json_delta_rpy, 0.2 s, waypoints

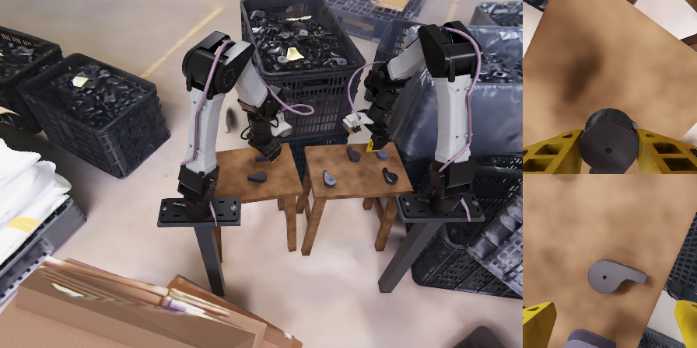R 314 -182 474, -16 31 -94, 91 42 -2, 88. L 255 131 478, 12 -13 -98, -74 -67 0, 36. Camera -521 161 1332, 63 -1 -78, -2 -100 0

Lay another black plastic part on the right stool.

{"right": {"position": {"x": 4.3, "y": -3.2, "z": 12.1}, "rotation": {"roll": 0.0, "pitch": -1.5, "yaw": 0.0}, "grip": 0.94}, "left": {"position": {"x": -0.2, "y": 0.6, "z": -0.5}, "rotation": {"roll": 0.1, "pitch": 0.0, "yaw": 0.0}, "grip": 0.31}}
